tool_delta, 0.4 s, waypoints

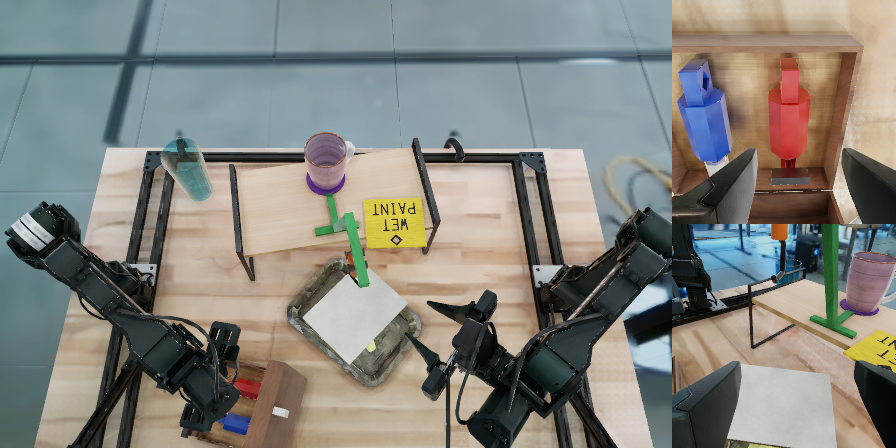R 132 799 199, -76 26 60, 61 -6 79, 60. L -211 977 131, 24 97 -4, 22 -1 98, 45. Camera 1072, -1 91 43, 100 1 0

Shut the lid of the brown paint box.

R493517496502504491494 L497502477500501500501
